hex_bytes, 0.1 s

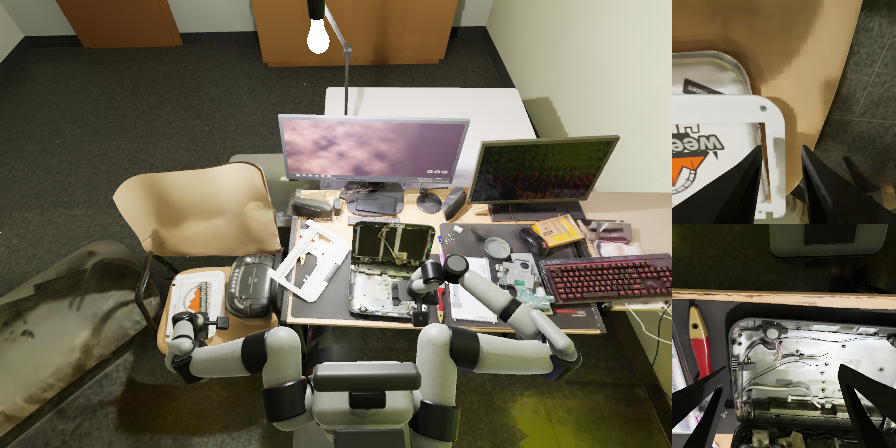R 221 1072 437, 1 100 -2, -100 1 0, 89. L -518 1342 426, -8 100 -3, 12 -2 -99, 32. Camera 1156, -1 82 57, 100 1 0

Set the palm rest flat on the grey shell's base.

7E78007E18077E680302581A8026EC800800800A5A
